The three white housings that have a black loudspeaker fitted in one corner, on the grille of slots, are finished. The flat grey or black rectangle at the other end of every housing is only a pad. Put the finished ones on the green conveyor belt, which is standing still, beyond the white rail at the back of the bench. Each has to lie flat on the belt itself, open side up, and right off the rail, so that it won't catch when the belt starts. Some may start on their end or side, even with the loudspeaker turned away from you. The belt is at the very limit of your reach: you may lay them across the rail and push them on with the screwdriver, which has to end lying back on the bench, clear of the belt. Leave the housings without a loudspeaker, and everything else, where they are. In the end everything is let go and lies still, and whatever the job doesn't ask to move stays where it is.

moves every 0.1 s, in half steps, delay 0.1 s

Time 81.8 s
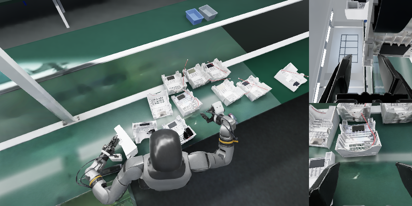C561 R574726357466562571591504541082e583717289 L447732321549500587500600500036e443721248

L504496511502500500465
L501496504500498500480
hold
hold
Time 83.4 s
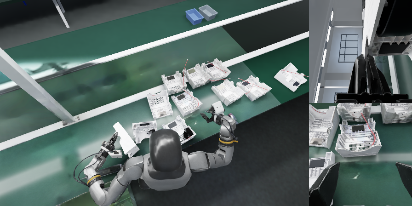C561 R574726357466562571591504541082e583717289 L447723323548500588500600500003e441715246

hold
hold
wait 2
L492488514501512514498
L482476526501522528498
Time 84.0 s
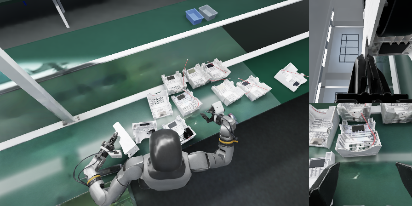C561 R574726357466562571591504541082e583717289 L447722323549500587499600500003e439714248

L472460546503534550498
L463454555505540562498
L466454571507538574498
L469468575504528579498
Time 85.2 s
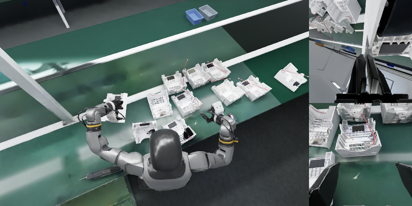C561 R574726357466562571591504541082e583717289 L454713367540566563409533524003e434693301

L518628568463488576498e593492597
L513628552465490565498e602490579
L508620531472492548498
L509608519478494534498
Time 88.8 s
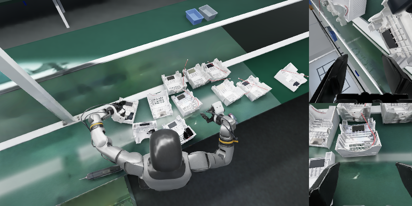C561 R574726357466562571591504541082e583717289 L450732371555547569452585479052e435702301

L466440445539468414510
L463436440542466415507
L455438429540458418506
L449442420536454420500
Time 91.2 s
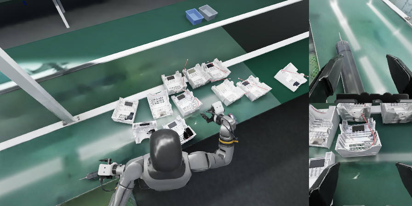C561 R574726357466562571591504541082e583717289 L421745279412547510499479598065e456711232

L541536478513472461500
L521516482503486481500
L508500486497496494500
L504498489
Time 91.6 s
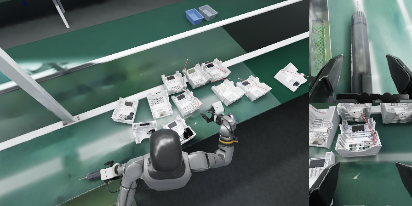C561 R574726357466562571591504541082e583717289 L427752276424565501478473594065e462716232

L504496489
L504496489
L503496491
L501498496
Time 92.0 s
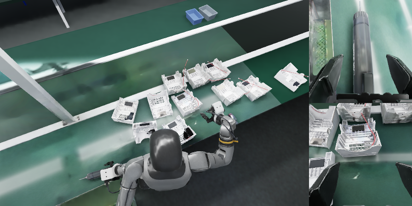C561 R574726357466562571591504541082e583717289 L428752275424565500477474594065e462715232

hold
hold
hold
L505514505500498498500
L510530510499494496500
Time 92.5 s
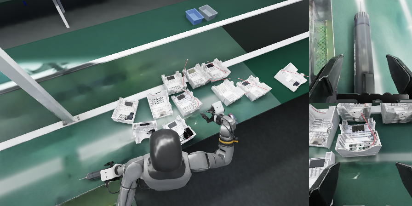C561 R574726357466562571591504541082e583717289 L428752275424565499476474594065e463716232

L509546515499494496494
L506552513498496498494e542544519
L504548509496498499490e545536514
L499540508496500501493
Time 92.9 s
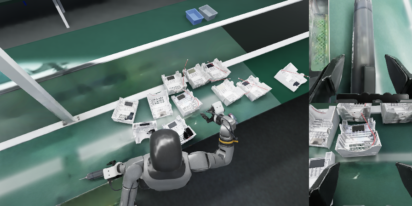C561 R574726357466562571591504541082e583717289 L430759278427568497472474592058e466722235

L493520507497504505460
L496510503498502502460
L498502500500500502460
L498504500500500500461e522504500
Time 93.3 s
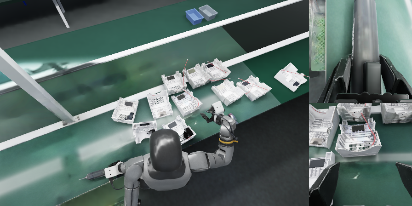C561 R574726357466562571591504541082e583717289 L430763279426567497473474593040e470725236

L498502500500500500461e525504502
hold
L484472503
L470442505
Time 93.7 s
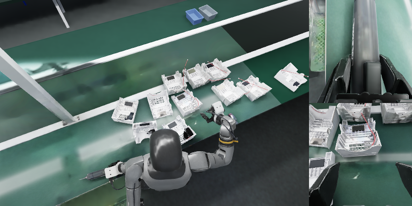C561 R574726357466562571591504541082e583717289 L430762279426567496473475593040e473725236

L473446507
L485468507e500500500
L496492499e514504501
L494492503
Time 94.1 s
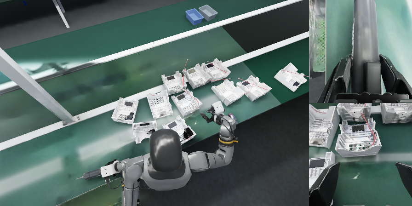C561 R574726357466562571591504541082e583717289 L427757279427568495472477593040e468724236

L491490508503502506490
L493492505
L494492503
L496494503
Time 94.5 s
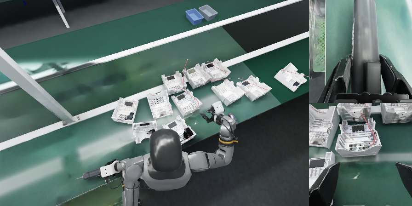C561 R574726357466562571591504541082e583717289 L427756279427568496472476593040e469725236

hold
hold
hold
hold
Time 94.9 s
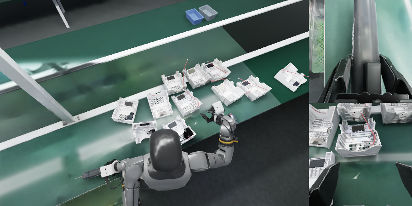C561 R574726357466562571591504541082e583717289 L426756279426567496473475593040e468723235

L481490506500516500490
L461480509498532500490
L451470519506552497490
L450468527513562492490
L463470531528562487490
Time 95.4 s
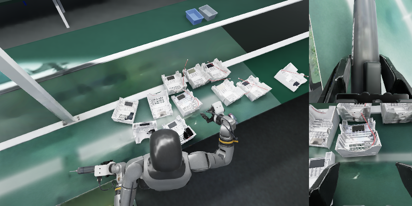C561 R574726357466562571591504541082e583717289 L419752281427566514496476597040e462712231

L471472534542556482490
L484470523553546480490
L491462518560544481490
L503448506554548486490
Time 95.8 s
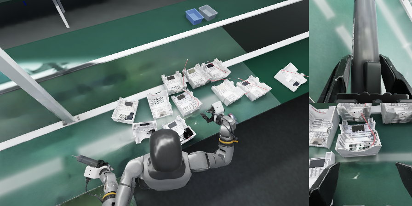C561 R574726357466562571591504541082e583717289 L417747287447565554528453584040e459692228

L514442489545554492490
L525446481521566502490
L522450476508566513490
L519470480492564522490
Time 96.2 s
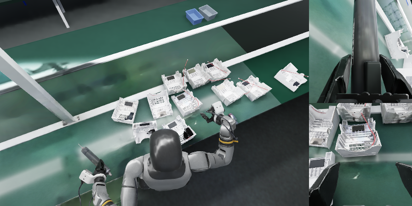C561 R574726357466562571591504541082e583717289 L422740287476552582551436557040e465693226

L514488485482560526490e475484509
L507506495477558529490e467494510
L502518502475558531490
L500524512478558534490
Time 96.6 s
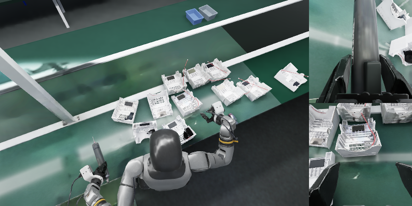C561 R574726357466562571591504541082e583717289 L427740286503561579579450536040e459690228

L498526521480558536490
L497526531485558539490
L501526538489558539490
L501522549495558540490
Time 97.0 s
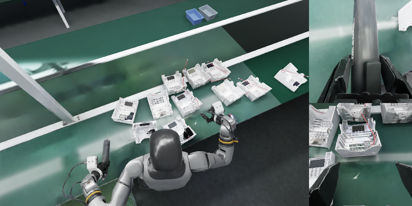C561 R574726357466562571591504541082e583717289 L429746290518574565596472506040e450690232

L502520555497558541490
L505512562502556542490
L508508568505556542490
L511502573512556543490
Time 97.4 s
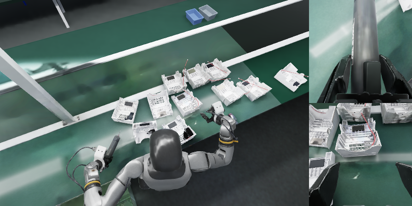C561 R574726357466562571591504541082e583717289 L432750300523581554594495468040e441691239

L514498577514558542490
L505496552511534526490
L497494527508512511490
L490494510506496501490
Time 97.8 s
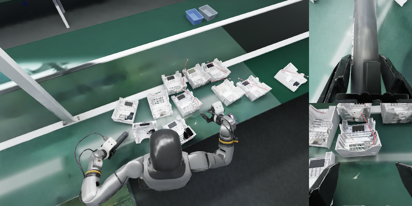C561 R574726357466562571591504541082e583717289 L436751310523584550578515439040e435692247

L489492508506494501490
L490492510506494501490
L490492510506494499490
L492492510506496499490
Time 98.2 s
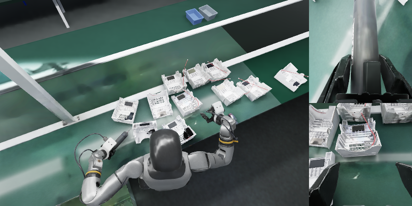C561 R574726357466562571591504541082e583717289 L435751310522584551579516440040e435692246

L495494507
L497496505
L498498502
hold
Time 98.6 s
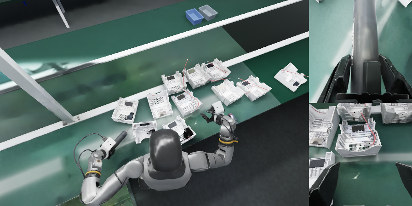C561 R574726357466562571591504541082e583717289 L435750311521583552579517441040e435692247

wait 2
L514502512
L529504523
L543510537
L548516542
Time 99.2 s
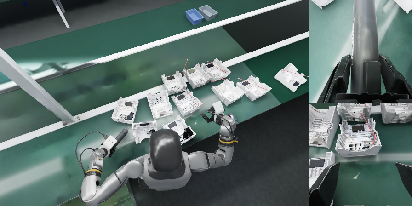C561 R574726357466562571591504541082e583717289 L437750315521582554579519442040e434692249

L539518546
L530518545
L511518541499500504490
L497516537504500509490
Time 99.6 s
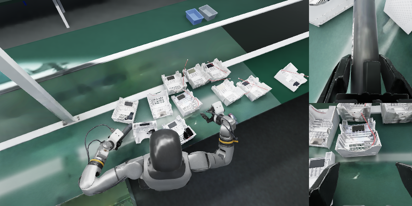C561 R574726357466562571591504541082e583717289 L444751325521581554578519441040e430693259

L479516542515500518490
L469512552525502524490
L460510560527502528490
L453508565526502530490
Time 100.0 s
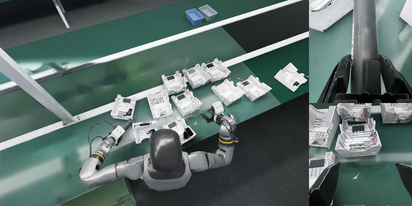C561 R574726357466562571591504541082e583717289 L441753333514577562575532443040e428692267

L451504568521500527490
L448508560512496522490e496546525
L444520549499494518490
L443522543489498520490
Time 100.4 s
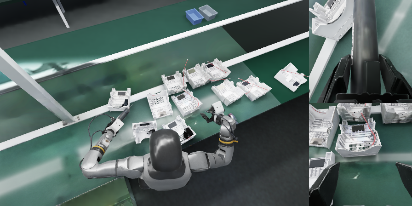C561 R574726357466562571591504541082e583717289 L436751349507567574571549449040e428696275

L437506554492498522490
L436498562495496519490
L438504564497492517490
L438508564497490517490
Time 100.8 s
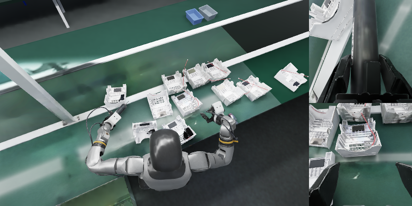C561 R574726357466562571591504541082e583717289 L429752360502569573568552449040e429706282

L441508568497482517490
L444506571499474516490
L453502565501466514490
L459498556501462514490
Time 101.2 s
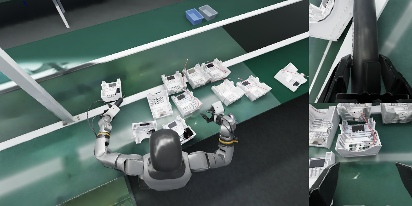C561 R574726357466562571591504541082e583717289 L424756373493569572572553455040e434713295

L465490543502464514490
L468486534502470514490
L473484519502482512490
L477482510502490512490
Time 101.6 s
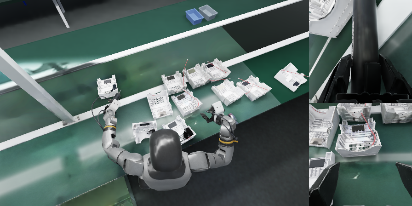C561 R574726357466562571591504541082e583717289 L421758380479569569578555469040e441715305

L481478506502496510490
L485478505502498510490
L485478507502498510490
L487478506502500510490
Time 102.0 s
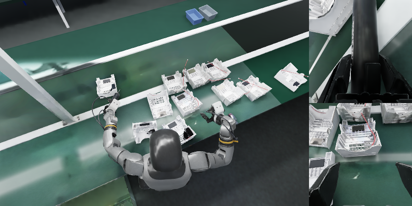C561 R574726357466562571591504541082e583717289 L420758380476569568578556470040e442715306

L489480506503500508490
L495484507
L499488506
L501492506
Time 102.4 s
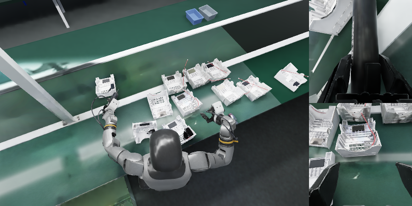C561 R574726357466562571591504541082e583717289 L419756381474568568576558471040e441714306

L501496504
hold
hold
hold
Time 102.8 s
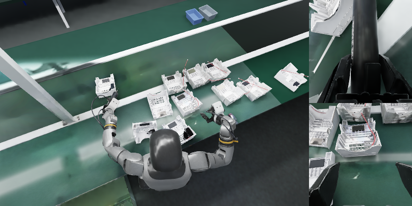C561 R574726357466562571591504541082e583717289 L419755381474567569576559471040e441714306

hold
L506492479
L511484459
L522472419502496487490
L532460393506492477490
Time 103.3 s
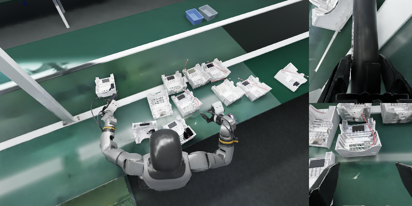C561 R574726357466562571591504541082e583717289 L418755375472568568575559471040e437713299

L531456377507488462490
L530452383511486449490
L522450386514484443490
L512444388516482440490e504490373
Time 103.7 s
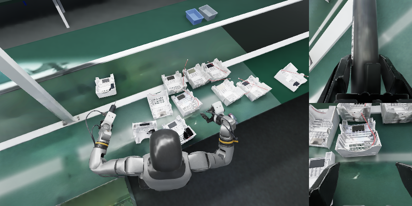C561 R574726357466562571591504541082e583717289 L420753350481575563588541477040e430711277

L503442394516484444490e521500378
L493442394517484450490
L483464381511486459490
L484480375509488462490
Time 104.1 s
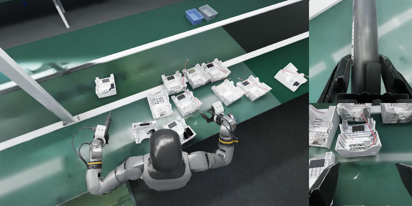C561 R574726357466562571591504541082e583717289 L421749327499576565599510490040e433710256

L480496380509492470490
L476512378506492477490
L478530388501494484490
L482542398496498489490
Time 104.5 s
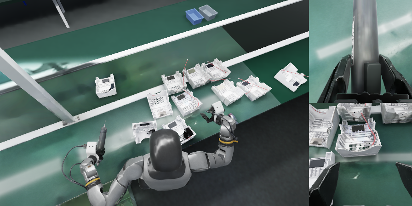C561 R574726357466562571591504541082e583717289 L417751304509572569599490498040e443709241

L489548427495500493490
L496554442493500493490
L501546461493500495490
L503538469493500497490
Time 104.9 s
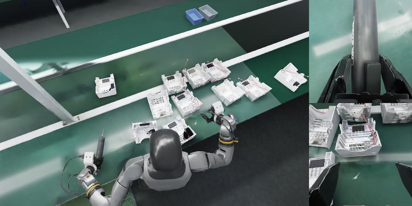C561 R574726357466562571591504541082e583717289 L415758298511572569599488497040e446711239

L503522473493498497490
L504510475495498497490
L502502477495498495490
L502502477495496495490
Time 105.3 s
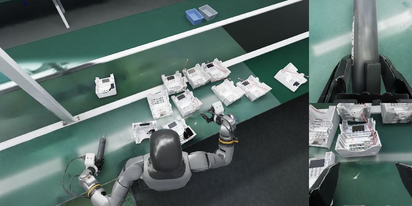C561 R574726357466562571591504541082e583717289 L415761297511572568599489496040e446713240

L502502477495496495490
L504500479495498497490
L503500485
L503498491
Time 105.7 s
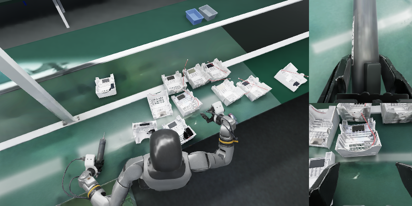C561 R574726357466562571591504541082e583717289 L416762295511573567599487497040e446712239

L499498496
L499498496
hold
hold
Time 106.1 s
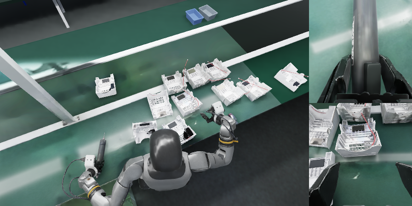C561 R574726357466562571591504541082e583717289 L416762294512573567599487497040e446712239

hold
hold
L500500500500500500524
L500500500500500500524
L500502500500498498519
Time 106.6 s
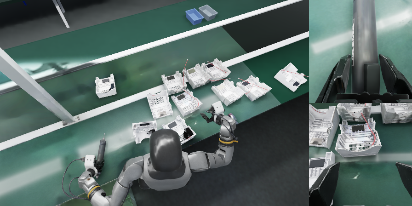C561 R574726357466562571591504541082e583717289 L416761295511573568599488496050e446712239

L499506496
L498486490
L498464486
L501422482500504502500
